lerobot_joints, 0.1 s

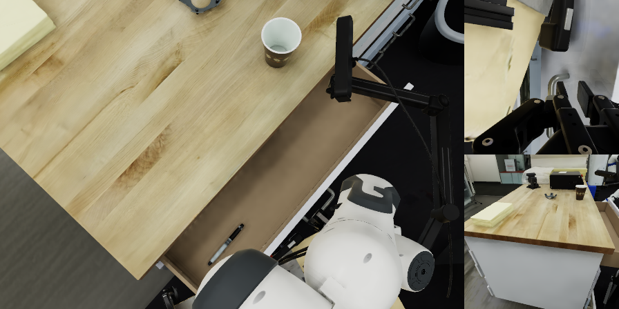R joints 65 8 -132 -170 69 143 -64, 157 -239 124, 44 17 -88, 81 33 48, 20. Camera 139 -9 1207, 23 -11 -97, -44 -90 0
{"j1.pos": 65.2, "j2.pos": 8.2, "j3.pos": -132.2, "j4.pos": -169.6, "j5.pos": 69.4, "j6.pos": 143.2, "j7.pos": -64.0, "grip.pos": 22}

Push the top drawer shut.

{"j1.pos": 66.2, "j2.pos": 7.2, "j3.pos": -131.1, "j4.pos": -169.3, "j5.pos": 71.2, "j6.pos": 144.1, "j7.pos": -63.9, "grip.pos": 23}
